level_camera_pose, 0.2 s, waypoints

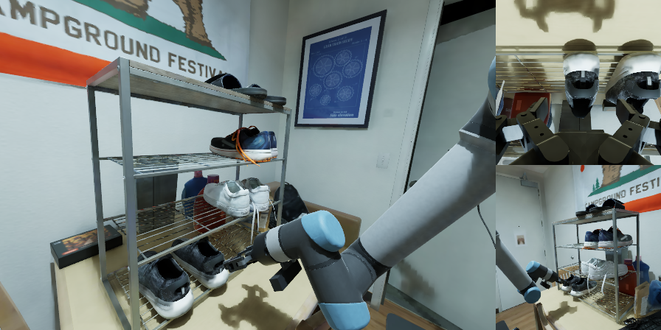R -5 349 479, -58 62 52, -66 0 -75, 85. Camera 515, 1 16 99, 100 -6 0
R499587370442562552434500425085

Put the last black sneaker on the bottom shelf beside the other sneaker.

R504584366441562552434500425085
